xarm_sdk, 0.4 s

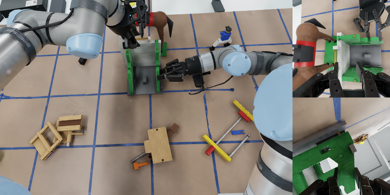R 583 -49 102, -11 97 -23, -91 -1 42, 35. L 658 36 239, 25 -29 -92, -97 -1 -26, 39. Camera 175 -20 791, 40 4 -91, -2 -100 -5
right.set_servo_cartesian([582.8, -49.2, 102.1, 118.4, 61.4, -148.0])
right.set_gripper_position(344)
left.set_servo_cartesian([658.2, 36.4, 238.9, -164.2, -16.5, -94.2])
left.set_gripper_position(380)

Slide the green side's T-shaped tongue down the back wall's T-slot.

right.set_servo_cartesian([582.7, -49.2, 98.4, 118.5, 61.3, -147.7])
right.set_gripper_position(0)
left.set_servo_cartesian([658.2, 36.4, 238.7, -164.2, -16.5, -94.2])
left.set_gripper_position(383)
